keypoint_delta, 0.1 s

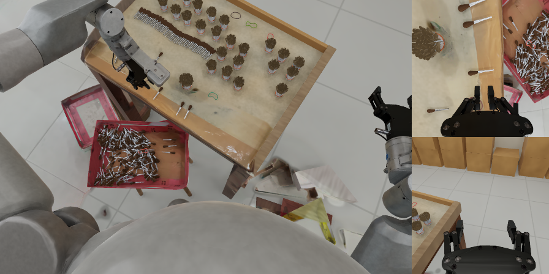R 438 593 297, 26 27 93, 96 -1 -27, 69. L -170 740 418, 21 97 -9, -65 7 -76, 12. Camera 791, 0 95 32, 100 0 0

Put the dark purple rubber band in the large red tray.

L480501517507499499499501505
